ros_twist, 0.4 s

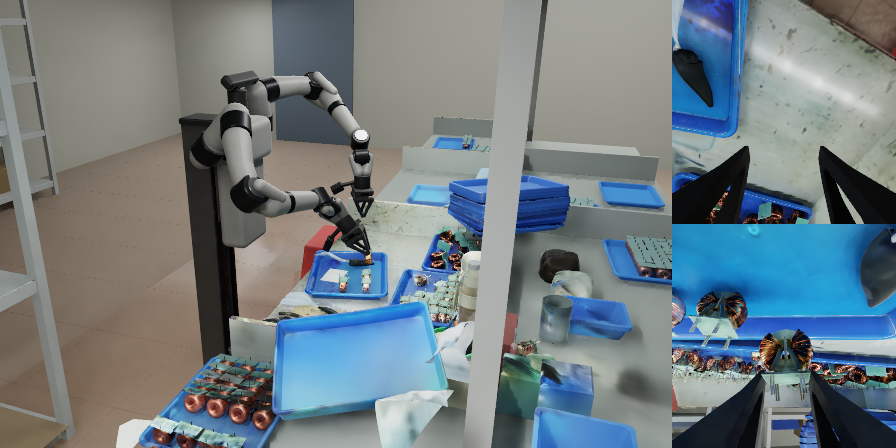R 407 31 91, 60 14 -79, -24 97 -1, 34. L 328 227 149, 0 0 -100, -46 89 0, 55. Camera 902 -1662 823, -31 89 -34, 94 33 0

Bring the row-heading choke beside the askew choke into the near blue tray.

right_twist: {linear: {x: -0.010, y: 0.000, z: -0.094}, angular: {x: 0.00, y: 0.00, z: 0.04}}
right_gripper: {position: 0.020}
left_twist: {linear: {x: 0.000, y: 0.000, z: 0.000}, angular: {x: 0.00, y: 0.00, z: 0.00}}
left_gripper: {position: 0.055}
